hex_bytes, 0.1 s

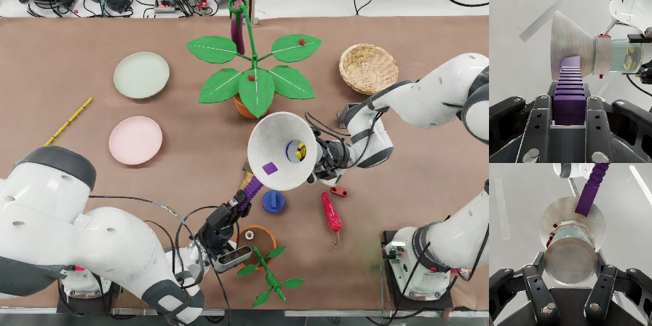R 146 656 271, -57 -78 -26, 29 11 -95, 65. L -7 680 174, 52 -69 50, 62 71 34, 23. Camera 1053, -1 94 35, 100 1 0

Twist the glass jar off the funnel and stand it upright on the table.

8017FC7F07FA7FA7BDB6B803808802800800800FF3
